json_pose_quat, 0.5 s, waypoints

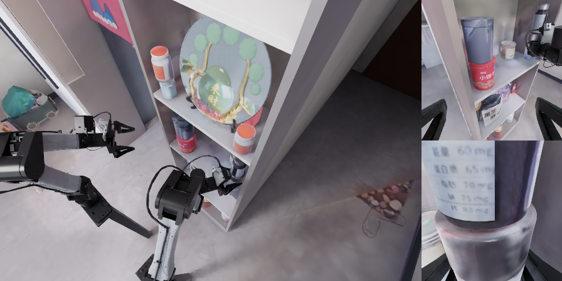R 461 -167 101, 85 -52 -9, -52 -86 0, 59. L 275 260 186, 77 -60 -19, -61 -79 1, 98. Camera 138 -305 921, 40 35 -85, 66 -75 0
{"right": {"position": [0.461, -0.167, 0.101], "rotation": [0.182, 0.711, -0.198, 0.650], "gripper": 0.059}, "left": {"position": [0.275, 0.260, 0.186], "rotation": [0.209, 0.731, -0.248, 0.600], "gripper": 0.098}}

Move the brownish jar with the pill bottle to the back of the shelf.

{"right": {"position": [0.482, -0.072, 0.115], "rotation": [0.069, 0.728, -0.082, 0.678], "gripper": 0.048}}
